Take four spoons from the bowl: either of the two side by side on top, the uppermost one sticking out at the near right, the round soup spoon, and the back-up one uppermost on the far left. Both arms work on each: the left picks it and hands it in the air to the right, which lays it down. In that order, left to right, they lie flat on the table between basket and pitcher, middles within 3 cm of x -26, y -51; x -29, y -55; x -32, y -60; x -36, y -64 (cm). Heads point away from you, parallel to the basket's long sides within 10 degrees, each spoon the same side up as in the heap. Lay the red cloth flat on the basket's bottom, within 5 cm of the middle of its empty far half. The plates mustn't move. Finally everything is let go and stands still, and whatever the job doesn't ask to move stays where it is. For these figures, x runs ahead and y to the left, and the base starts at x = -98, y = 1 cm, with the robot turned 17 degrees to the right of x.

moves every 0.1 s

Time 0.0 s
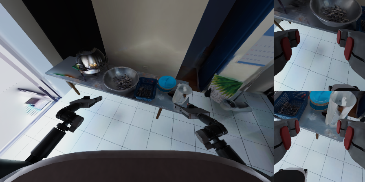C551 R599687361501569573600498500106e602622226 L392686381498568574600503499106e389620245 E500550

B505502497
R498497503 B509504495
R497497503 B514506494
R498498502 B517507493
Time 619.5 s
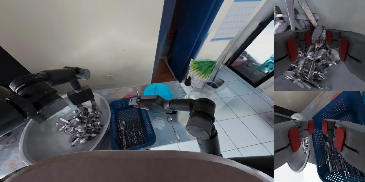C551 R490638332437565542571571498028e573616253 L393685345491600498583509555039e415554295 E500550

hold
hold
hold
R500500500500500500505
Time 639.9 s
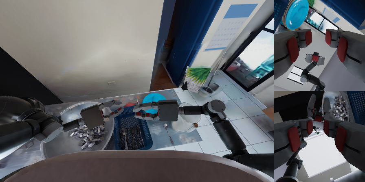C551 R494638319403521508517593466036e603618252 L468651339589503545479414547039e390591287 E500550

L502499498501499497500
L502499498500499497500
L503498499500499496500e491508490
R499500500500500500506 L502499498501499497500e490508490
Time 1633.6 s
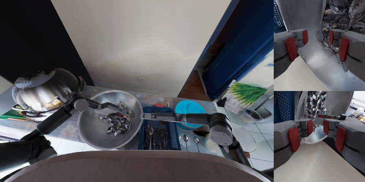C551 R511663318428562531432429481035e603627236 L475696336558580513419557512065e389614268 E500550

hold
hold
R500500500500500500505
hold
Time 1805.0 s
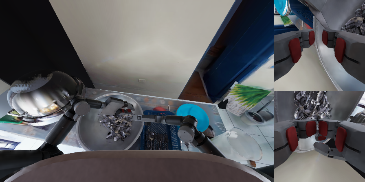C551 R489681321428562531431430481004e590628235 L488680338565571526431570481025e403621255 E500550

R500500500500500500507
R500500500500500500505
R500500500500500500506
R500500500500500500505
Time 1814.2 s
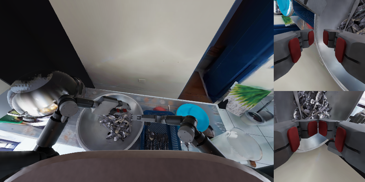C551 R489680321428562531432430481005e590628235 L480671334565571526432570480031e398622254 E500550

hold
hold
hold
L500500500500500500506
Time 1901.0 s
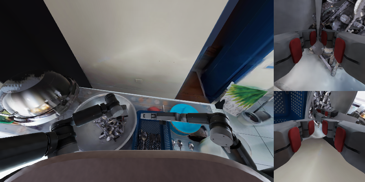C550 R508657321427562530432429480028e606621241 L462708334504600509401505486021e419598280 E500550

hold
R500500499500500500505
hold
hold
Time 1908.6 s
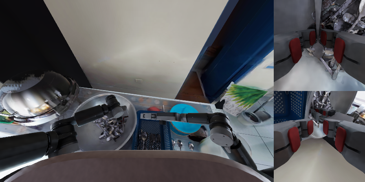C550 R508657321427562530432429480032e606621241 L462712335504600509401505486023e421597280 E500550

hold
L500499500
L501498500
R500500500500500500505
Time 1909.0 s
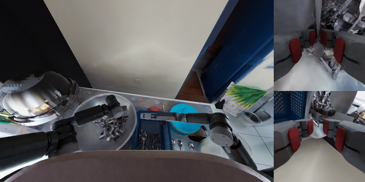C550 R508657321427562530432429480030e606621241 L462712335504599509401505486023e421597280 E500550

L500499499500500500496
L500500500
R500500500500500500505
hold
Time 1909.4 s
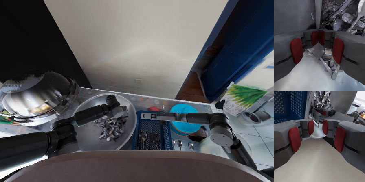C550 R508657321427562530432429480027e606621241 L462712335504600509401505486017e421597280 E500550

L500500500500500500496
R500500500500500500506 L500501500500500501494
L500501500500500500507
hold
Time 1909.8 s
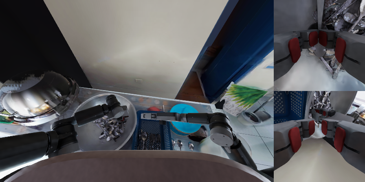C550 R508657321427562530432429480025e606621241 L463712335504599510401505486007e421597280 E500550

R500500500500500500505
L500501500500501501505
hold
hold
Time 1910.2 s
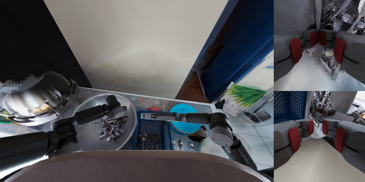C550 R508657321427562530432429480031e606621241 L462712335503600509401504486010e421596280 E500550

R500500500500500500505
hold
hold
R500500500500500500505
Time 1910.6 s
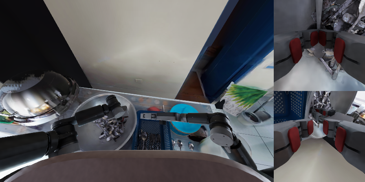C550 R508657321427562530432429480032e606621241 L462712335503600509401504486010e421596280 E500550

hold
hold
R500501500500500500507
hold
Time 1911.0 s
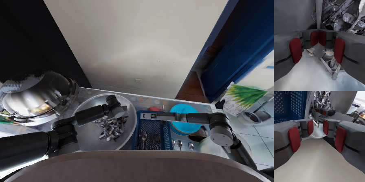C550 R508657321427562530432429480032e606621241 L462712335503600509401504486010e421596280 E500550

hold
hold
hold
L500500499
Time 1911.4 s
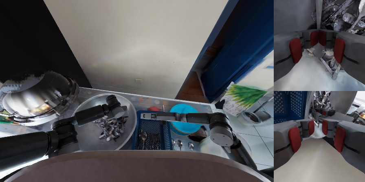C550 R508657321427562530432429480028e606621241 L462712335503600509401504486010e421596280 E500550

L500500498
L501500497500499499500
L500500497
L499501498
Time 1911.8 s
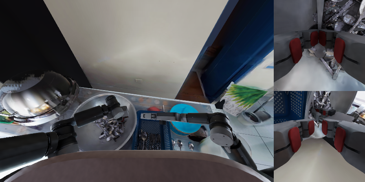C550 R508657321427562530432429480026e606621241 L463712334504599509401505486010e420598280 E500550

R500500500500500500505 L500500498
L500500498
L500501498
R500500500500500500506 L500500497
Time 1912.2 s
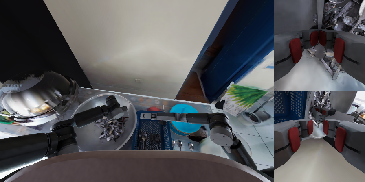C550 R508657321427562530432429480033e606621241 L463712334504599509401506486010e420598279 E500550

L500500498
L500501498
R500500500500500500506 L500500498
L500500497
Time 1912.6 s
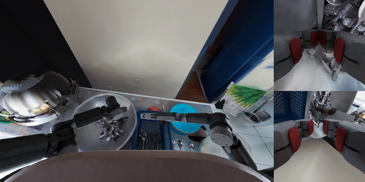C550 R508657321427562530432429480032e606621241 L463712333504599509401506486010e420599278 E500550

L500500497
R500500500500500500506 L500501498
L500501498
L500500498
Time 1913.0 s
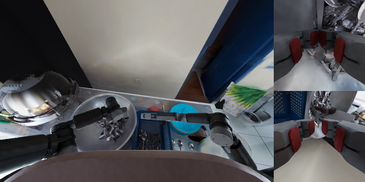C550 R508657321427562530432429480029e606621241 L463712332504599509401506486010e419600278 E500550

L500500497
L500500497
hold
L500500498
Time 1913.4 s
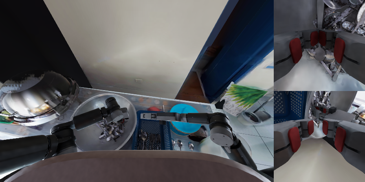C550 R508657321427562530432429480031e606621241 L463712331504599509401506486010e419601277 E500550

L500500498
L500501498
L500501497
R500500500500500500505 L500500498
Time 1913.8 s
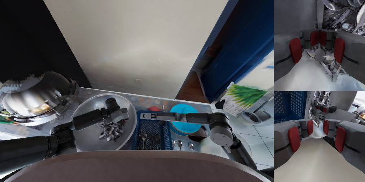C550 R508657321427562530432429480032e606621241 L463712330504599509401506486010e419601277 E500550

L499500498
L500500498
R500500500500500500506 L500500497
L500500497
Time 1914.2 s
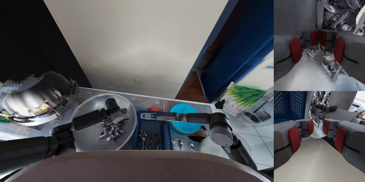C550 R508657321427562530432429480028e606621241 L464712329504599509401506486010e418602276 E500550

hold
R500500500500500500506 Le504502496
Le504502496
hold
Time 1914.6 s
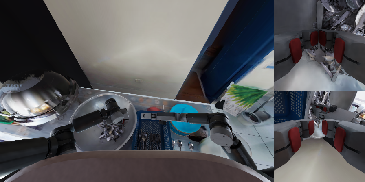C550 R508657321427562530432429480028e606621241 L463712329504599510401506486010e419603275 E500550

hold
hold
hold
hold
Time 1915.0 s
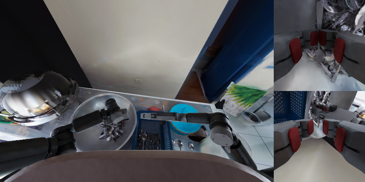C550 R508657321427562530432429480030e606621241 L463712329504599509401505486010e419603275 E500550

hold
hold
hold
hold
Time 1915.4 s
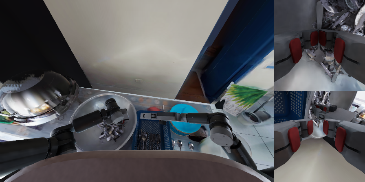C550 R508657321427562530432429480031e606621241 L463712329504599510401505486010e419603275 E500550

hold
hold
R500500500500500500506
hold
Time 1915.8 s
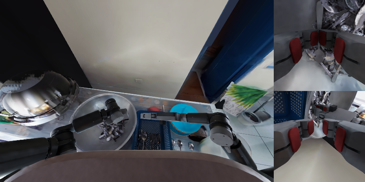C550 R508657321427562530432429480027e606621241 L463712329504599510401505486010e419603275 E500550

hold
R500500500500500500507
hold
hold
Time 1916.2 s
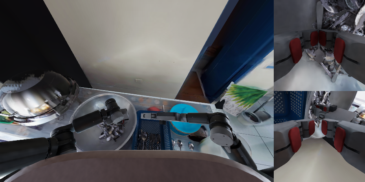C550 R508657321427562530432429480024e606621241 L463712329504599510401505486010e419603275 E500550

R500500500500501500506
hold
hold
R500500500500500500506
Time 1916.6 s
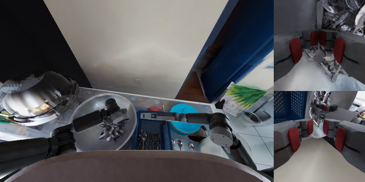C550 R508657321428562531432430480033e606622241 L463712329504599509401505486010e419603275 E500550

hold
hold
R500500500500500500505
hold
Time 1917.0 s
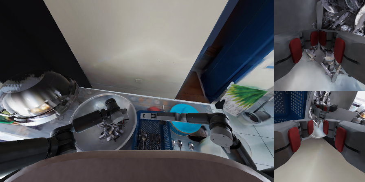C550 R508657321427562530432429480029e606622241 L463712329504599510401505486010e419603275 E500550

hold
hold
hold
hold
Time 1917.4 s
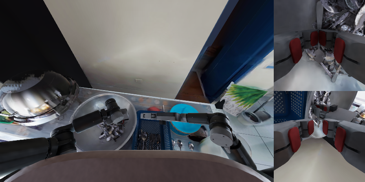C550 R508657321427562530432429480027e606622241 L463712329504599510401505486010e419603275 E500550

hold
R501500500500500500506
hold
hold
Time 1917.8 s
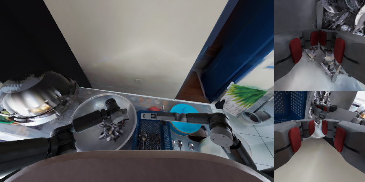C550 R508657321427562530432429480029e606621241 L463712329504599510401505486010e419603275 E500550

R500500500500500500505
hold
hold
hold
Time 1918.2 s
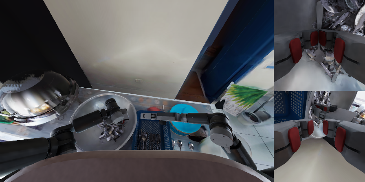C550 R508657321427562530432429480032e606621241 L463712329504599510401505486010e419603275 E500550

hold
hold
hold
R500500500500500500505
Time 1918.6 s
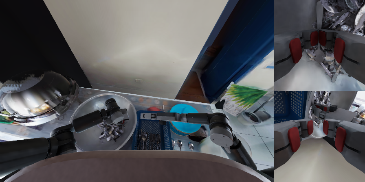C550 R508657321427562530432429480031e606621241 L463712329504599510401505486010e419603275 E500550

hold
hold
R500500500500500500506
L500494500
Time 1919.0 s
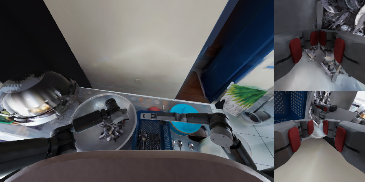C550 R508657321427562530432429480028e606621241 L463711329504599509401505486010e419603275 E500550

L500489500
L501487499501500500540
L499487497501501499540
L498487491502502498540
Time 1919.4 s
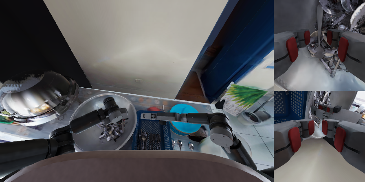C550 R508657321427562530432429480027e606621241 L463705328505599511401507487059e417605273 E500550

L497488488503502498540
R500500501500500500505 L498488486504502497529
L496489485504502497511
L496489484504503497500
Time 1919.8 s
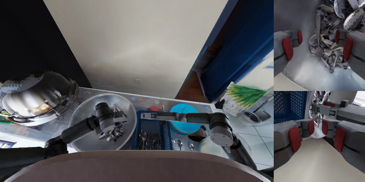C550 R508657321427562530432429480030e606621241 L462700322510598516401511491095e410612265 E500550

R500501500500500500506 L496488485504503497500e495517471
L497495491e502510480
L500500496
R500500500500500500506 L500500500
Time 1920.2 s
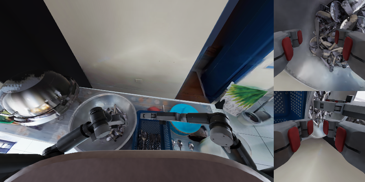C550 R508657321427562530432429480032e606621241 L461698319512598518401513494095e409616259 E500550

hold
hold
R500500500500500500506
hold
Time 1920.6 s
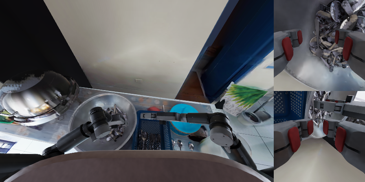C550 R508657321427562530432429480032e606621241 L461698319512598518401513494095e409616259 E500550

hold
hold
hold
hold
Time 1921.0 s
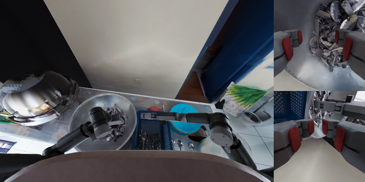C550 R508657321427562530432429480028e606621241 L461698319512598518401513494095e409616259 E500550

hold
R500500500500500500505
hold
hold
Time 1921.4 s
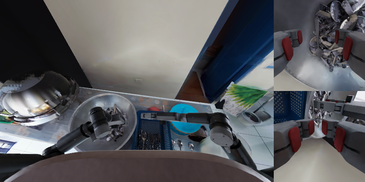C550 R508657321427562530432429480026e606621241 L461698319512598518401513494095e409616259 E500550

R500500500500500500506
hold
hold
R500500500500500500506
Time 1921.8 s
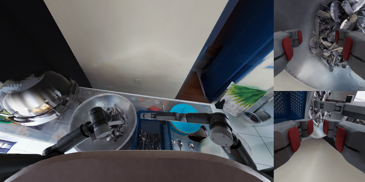C550 R508657321427562530432429480032e606621241 L461698319512598518401513494095e409616259 E500550

hold
hold
R500500500500500500506
hold
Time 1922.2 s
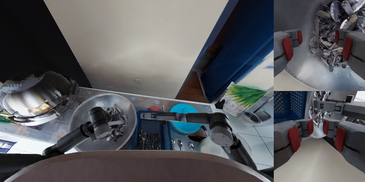C550 R508657321427562530432429480028e606621241 L461698319512598518401513494095e409616259 E500550

hold
R500500500500500500505
hold
hold
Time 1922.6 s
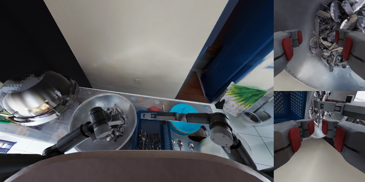C550 R508657321427562530432429480026e606621241 L461698319512598518401513494095e409616259 E500550

hold
hold
hold
hold
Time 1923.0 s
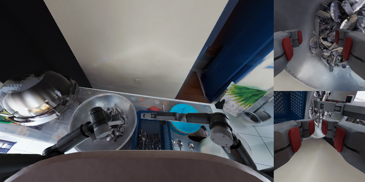C550 R508657321427562530432429480025e606621241 L461698319512598518401513494095e409616259 E500550

R500500500500500500506
hold
hold
R500501500500500500507
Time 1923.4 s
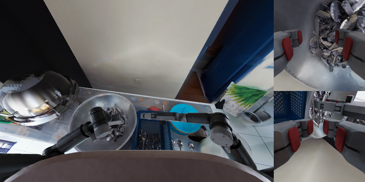C550 R508657321427562530432429480032e606621241 L461698319512598518401513494095e409616259 E500550

hold
hold
R500500500500500500506
hold
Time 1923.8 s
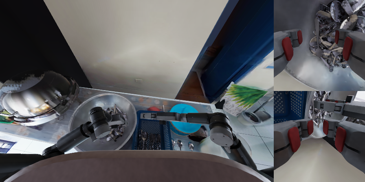C550 R508657321427562530432429480028e606621241 L461698319512598518401513494095e409616259 E500550

hold
R500500500500500500505
hold
hold
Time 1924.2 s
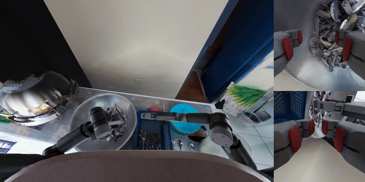C550 R508657321427562530432429480029e606621241 L461698319512598518401513494095e409616259 E500550

hold
hold
hold
hold
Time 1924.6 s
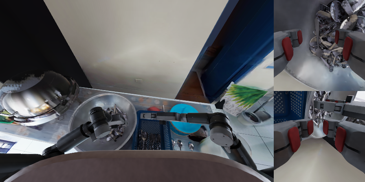C550 R508657321427562530432429480032e606621241 L461698319512598518401513494095e409616259 E500550

hold
hold
R500500500500500500505
hold
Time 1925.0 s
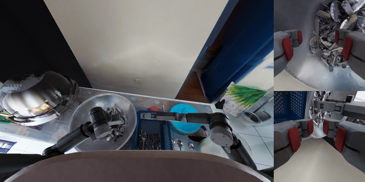C550 R508657321427562530432429480028e606621241 L461698319512598518401513494095e409616259 E500550

hold
hold
hold
hold
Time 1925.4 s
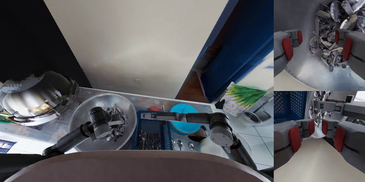C550 R508657321427562530432429480025e606621241 L461698319512598518401513494095e409616259 E500550

hold
hold
hold
hold
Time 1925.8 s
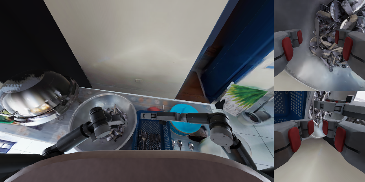C550 R508657321427562530432429480031e606621241 L461698319512598518401513494095e409616259 E500550

hold
hold
hold
R500500500500500500506
